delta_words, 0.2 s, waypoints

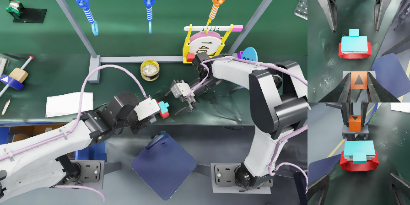R 66 661 204, -77 50 -39, -45 0 89, 82. L -25 637 153, 62 74 28, 44 -3 -90, 20. Camera 715, -1 95 30, 100 2 0

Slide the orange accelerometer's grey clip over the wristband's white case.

R tipaway 0 open 1 L right 9 up 12 away 12 tipaway 3 ccw 1 tipright 2 close 20
